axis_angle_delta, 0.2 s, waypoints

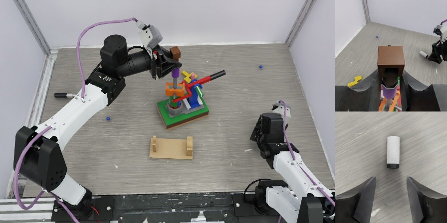R 245 -351 48, 68 -34 -65, -45 -89 0, 45. L 361 -19 344, 34 -94 -2, -94 -34 -1, 25. Camera -182 16 959, 51 -1 -86, -3 -100 -1

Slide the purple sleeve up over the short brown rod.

right position: 0.3 -0.5 0.2; rotation: -0.63 -0.61 -0.48 1.9; gripper: 4.6
left position: 0.0 0.0 0.0; gripper: 0.9
